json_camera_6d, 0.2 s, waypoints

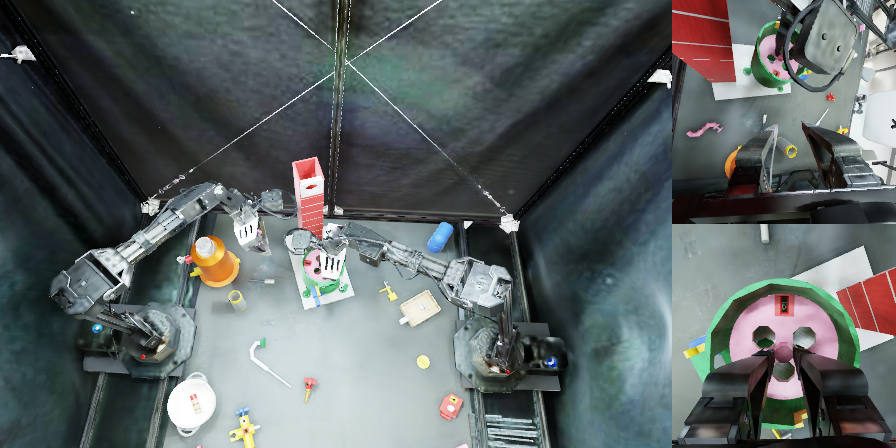R -33 111 1161, -30 39 87, 11 -89 44, 14. L -180 61 1075, 45 62 64, 22 61 -76, 34. Camera 1226, 4 -44 -90
{"right": {"position": [-0.033, 0.111, 1.161], "rotation": [-0.947, -0.230, -0.224, 0.111, -0.889, 0.443], "gripper": 0.014}, "left": {"position": [-0.180, 0.061, 1.075], "rotation": [0.862, -0.487, -0.138, 0.225, 0.613, -0.757], "gripper": 0.034}}

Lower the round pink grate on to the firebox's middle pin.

{"right": {"position": [-0.032, 0.119, 1.174], "rotation": [-0.950, -0.225, -0.218, 0.109, -0.889, 0.445], "gripper": 0.000}, "left": {"position": [-0.180, 0.061, 1.075], "rotation": [0.863, -0.486, -0.137, 0.226, 0.614, -0.757], "gripper": 0.034}}
